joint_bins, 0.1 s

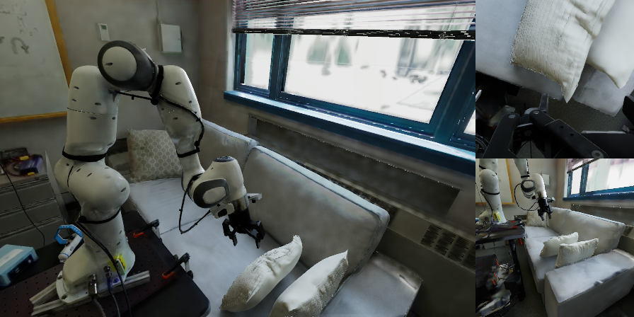R joints 15 14 -47 -155 -16 180 140, 383 -257 403, 13 -26 -96, 42 -86 29, 88. Camera -69 -669 1050, 61 66 -44, 75 -66 5

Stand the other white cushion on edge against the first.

128 128 128 128 128 128 128 255
